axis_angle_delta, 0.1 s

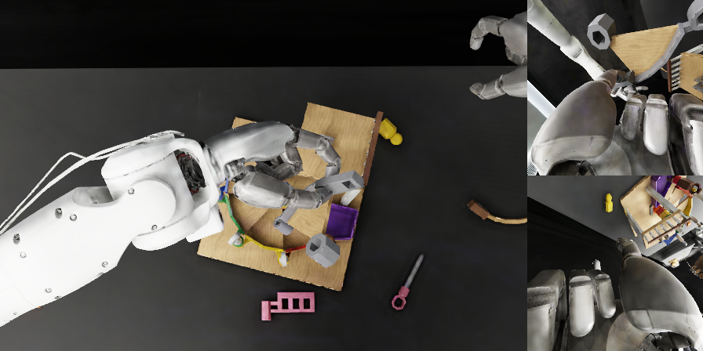R 583 -269 250, 2 26 -97, -100 6 0, 53, tips -55 -63 199, -52 -127 199, -26 -77 96, -8 -80 90, 10 -86 79. L 391 -45 336, -38 -83 -40, 90 -25 -35, 10, tips -43 86 190, -42 103 190, -25 79 99, -6 81 93, 14 87 84. Camera 260 33 1030, 20 0 -98, 2 -100 0

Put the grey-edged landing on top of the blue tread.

right position: 0.0 0.0 0.0; rotation: 0.10 0.22 0.97 0.1; gripper: 5.5; thumb: 0.0 0.0 0.0; index: 0.0 0.1 0.0; ring: 0.0 0.0 0.0; little: 0.0 0.0 0.0
left position: 2.2 1.8 -1.4; rotation: 0.78 -0.59 -0.22 18.2; gripper: 0.0; index: 0.0 0.0 0.0; middle: 0.0 0.0 0.0
